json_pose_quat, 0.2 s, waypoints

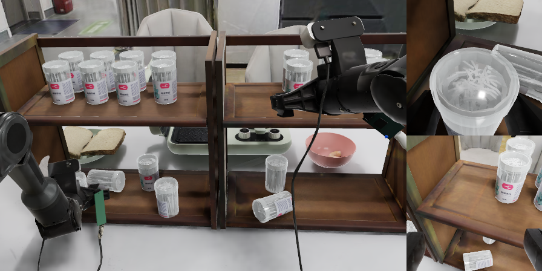R 303 -144 356, 84 31 -44, 35 -94 1, 83. L 419 330 60, 87 26 -42, 29 -96 0, 49. Camera -249 -31 604, 86 8 -50, 7 -100 -3
{"right": {"position": [0.303, -0.144, 0.356], "rotation": [0.090, -0.835, -0.152, -0.522], "gripper": 0.083}, "left": {"position": [0.419, 0.330, 0.060], "rotation": [0.077, -0.835, -0.124, -0.531], "gripper": 0.049}}

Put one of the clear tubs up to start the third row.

{"right": {"position": [0.303, -0.144, 0.355], "rotation": [0.087, -0.835, -0.154, -0.521], "gripper": 0.084}, "left": {"position": [0.419, 0.329, 0.060], "rotation": [0.078, -0.833, -0.122, -0.533], "gripper": 0.041}}
